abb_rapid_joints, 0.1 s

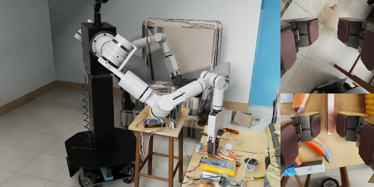R joints 140 -63 59 66 42 -103 -115, 519 -595 20, 0 0 -100, -80 -60 0, 37. L joints -136 -81 129 -78 -46 86 -37, 682 189 141, 20 -39 -90, -11 -92 38, 40. Torso joints 16. Base. Camera -375 -1901 956, 31 89 -34, 95 -33 0
T_ROB_R: MoveAbsJ [139.6,-62.5,58.9,66.4,42.0,-102.7,-114.7], vmax, fine, tool0;
T_ROB_R: g_MoveTo 37.4;
T_ROB_L: MoveAbsJ [-135.8,-81.2,129.0,-78.0,-45.8,85.8,-36.9], vmax, fine, tool0;
T_ROB_L: g_MoveTo 40.3;
Set_torso [16.2];
Set_base [0.0,0.0,0.0];

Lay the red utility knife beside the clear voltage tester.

T_ROB_R: MoveAbsJ [139.4,-62.5,58.9,66.2,42.0,-102.4,-114.7], vmax, fine, tool0;
T_ROB_R: g_MoveTo 34.9;
T_ROB_L: g_MoveTo 40.1;
